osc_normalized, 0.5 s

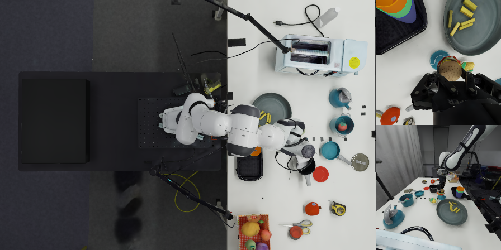R 579 -129 102, 7 10 -99, 43 90 12, 64. Camera -50 -53 1992, 2 1 -100, 100 -1 2

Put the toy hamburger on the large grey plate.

[-0.004, 0.012, 0.004, 0.000, 0.000, 0.000, 0.48]
